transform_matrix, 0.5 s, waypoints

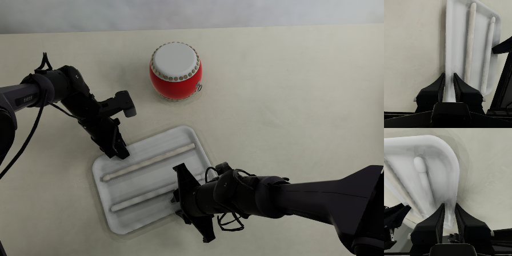R 185 37 23, 12 46 -88, -85 -41 -33, 21. L 315 183 23, -25 -41 -88, -82 -39 42, 19. Camera 17 6 706, 47 1 -88, 2 -100 0
right matrix: 0.513 -0.850 0.123 0.185 -0.788 -0.408 0.461 0.037 -0.341 -0.334 -0.879 0.023; gripper: 0.021
left matrix: 0.511 -0.822 -0.253 0.315 -0.826 -0.388 -0.409 0.183 0.238 0.418 -0.877 0.023; gripper: 0.019

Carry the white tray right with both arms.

right matrix: 0.505 -0.856 0.113 0.184 -0.792 -0.407 0.456 0.036 -0.344 -0.320 -0.883 0.046; gripper: 0.000
left matrix: 0.508 -0.826 -0.243 0.315 -0.828 -0.390 -0.403 0.182 0.239 0.406 -0.882 0.046; gripper: 0.000
